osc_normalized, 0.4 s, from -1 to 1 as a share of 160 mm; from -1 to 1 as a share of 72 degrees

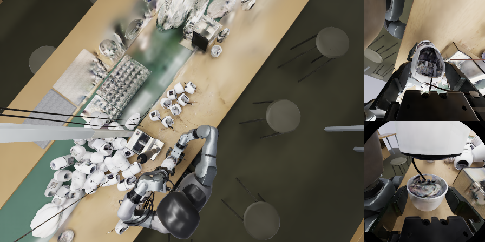R 145 -40 74, -13 94 -31, 99 11 -7, 69. L 148 -11 175, -3 -21 -98, 84 53 -14, 67. Camera 202 -209 997, 5 -7 -100, -79 -61 0

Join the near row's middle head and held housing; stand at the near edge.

[0.001, 0.001, 0.003, 0.000, 0.000, 0.000, 0.32, 0.000, 0.000, 0.000, 0.000, 0.000, 0.000, 0.35]
